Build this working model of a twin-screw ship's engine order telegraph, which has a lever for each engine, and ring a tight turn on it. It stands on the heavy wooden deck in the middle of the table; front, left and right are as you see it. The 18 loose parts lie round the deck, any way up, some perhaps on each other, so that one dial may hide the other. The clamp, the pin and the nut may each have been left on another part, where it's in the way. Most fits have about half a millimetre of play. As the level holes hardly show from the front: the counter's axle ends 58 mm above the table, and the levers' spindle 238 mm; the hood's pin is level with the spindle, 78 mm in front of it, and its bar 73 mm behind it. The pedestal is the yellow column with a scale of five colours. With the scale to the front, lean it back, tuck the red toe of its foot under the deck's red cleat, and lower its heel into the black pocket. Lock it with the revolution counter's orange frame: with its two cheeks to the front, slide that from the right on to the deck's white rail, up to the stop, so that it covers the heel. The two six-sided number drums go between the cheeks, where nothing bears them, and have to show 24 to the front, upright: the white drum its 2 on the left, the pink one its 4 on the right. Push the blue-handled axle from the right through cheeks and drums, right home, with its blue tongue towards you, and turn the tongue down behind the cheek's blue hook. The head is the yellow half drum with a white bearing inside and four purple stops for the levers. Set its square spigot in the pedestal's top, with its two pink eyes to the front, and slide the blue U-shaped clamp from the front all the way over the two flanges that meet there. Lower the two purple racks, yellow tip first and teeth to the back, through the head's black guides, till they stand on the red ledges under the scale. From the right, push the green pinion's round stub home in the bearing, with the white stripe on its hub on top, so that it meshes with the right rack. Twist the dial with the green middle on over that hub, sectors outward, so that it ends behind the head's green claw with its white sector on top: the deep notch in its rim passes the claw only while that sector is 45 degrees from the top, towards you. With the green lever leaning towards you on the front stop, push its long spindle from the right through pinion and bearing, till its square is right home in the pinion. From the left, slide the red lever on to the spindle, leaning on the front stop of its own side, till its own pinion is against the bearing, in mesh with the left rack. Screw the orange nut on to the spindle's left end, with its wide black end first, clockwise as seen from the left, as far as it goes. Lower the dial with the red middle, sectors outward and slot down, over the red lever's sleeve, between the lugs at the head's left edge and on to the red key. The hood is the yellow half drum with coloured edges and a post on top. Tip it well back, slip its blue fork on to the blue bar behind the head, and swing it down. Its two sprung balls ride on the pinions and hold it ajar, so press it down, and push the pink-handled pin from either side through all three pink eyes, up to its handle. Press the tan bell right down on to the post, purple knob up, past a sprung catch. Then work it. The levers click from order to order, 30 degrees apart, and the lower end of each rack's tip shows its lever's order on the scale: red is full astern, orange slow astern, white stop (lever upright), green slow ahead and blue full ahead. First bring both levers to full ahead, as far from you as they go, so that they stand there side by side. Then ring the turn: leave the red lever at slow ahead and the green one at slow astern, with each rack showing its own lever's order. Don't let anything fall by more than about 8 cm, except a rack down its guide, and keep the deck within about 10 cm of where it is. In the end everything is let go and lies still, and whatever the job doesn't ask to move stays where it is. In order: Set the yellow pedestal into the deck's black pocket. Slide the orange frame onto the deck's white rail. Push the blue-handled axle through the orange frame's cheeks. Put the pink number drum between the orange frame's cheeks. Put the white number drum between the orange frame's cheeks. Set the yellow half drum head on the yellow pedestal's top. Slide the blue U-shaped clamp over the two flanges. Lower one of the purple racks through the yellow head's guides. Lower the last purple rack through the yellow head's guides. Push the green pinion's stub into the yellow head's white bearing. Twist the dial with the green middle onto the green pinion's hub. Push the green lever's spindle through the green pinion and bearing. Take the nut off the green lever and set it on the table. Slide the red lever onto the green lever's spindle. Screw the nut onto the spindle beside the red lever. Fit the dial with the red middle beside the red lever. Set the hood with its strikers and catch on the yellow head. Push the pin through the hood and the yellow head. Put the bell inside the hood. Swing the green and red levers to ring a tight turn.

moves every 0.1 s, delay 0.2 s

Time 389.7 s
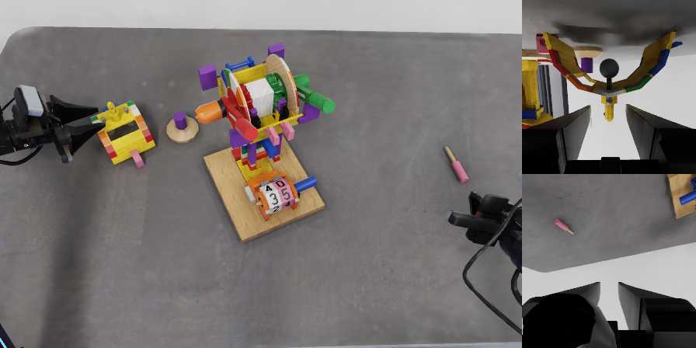C560 R575619313500558581402482513020 L424654373582527551447500585038

R502505496
R500503497
R499502498
R499501498
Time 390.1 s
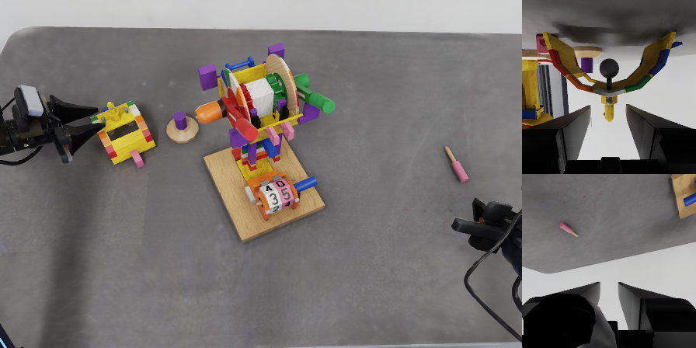C560 R577620311501558581403481515020 L424654373582527551447500585038

R499501498
R499501498
hold
hold
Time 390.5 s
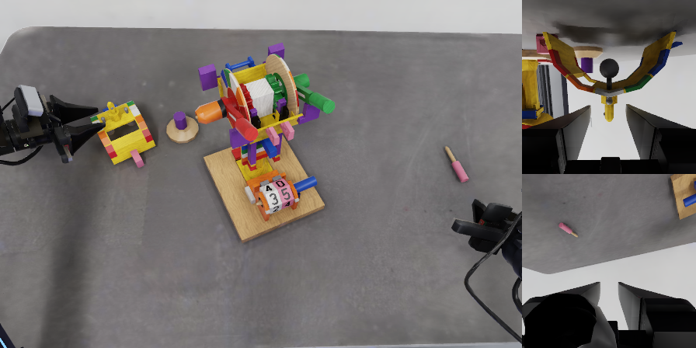C560 R577620311501558581403481514020 L424654373582527551447500585038

hold
L507502504
L514505509
L515506510
L513506510
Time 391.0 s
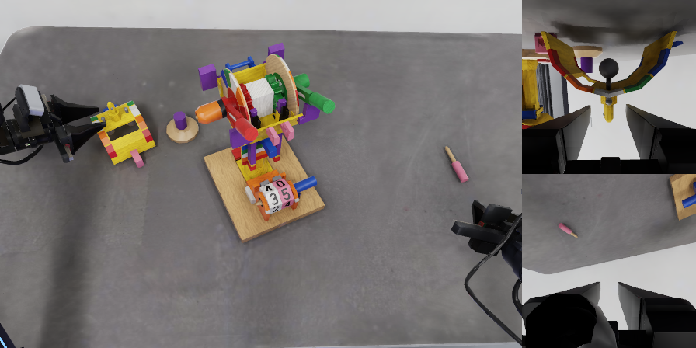C560 R577621311500558581403481514020 L426654374582527551447499585038

L508505508
L507505507
L503504505
L500503503
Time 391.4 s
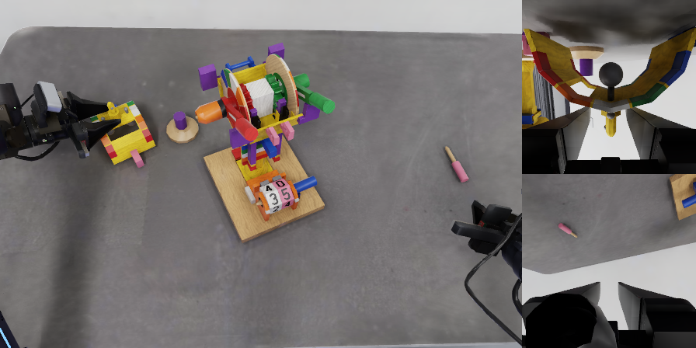C560 R577621311500558581403481514020 L431656377582526550448500585038

L498502501499498500463
L498502501500499501463
L499502501500499501477
L499502501500499501481
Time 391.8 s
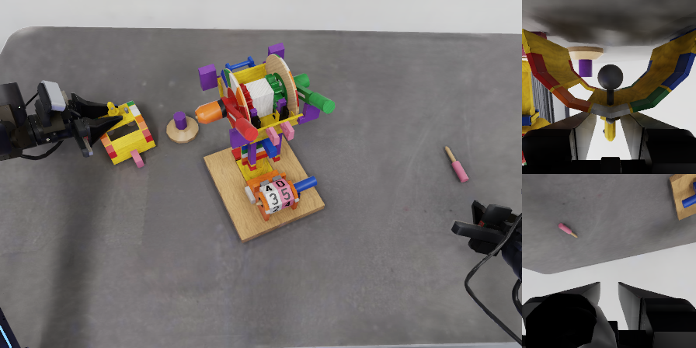C560 R577621311500558581403481514020 L432656378582526550448500585022

L499502501499499501481
L499502501499499501481
L499495500
L499488500
L499476500
L501465499
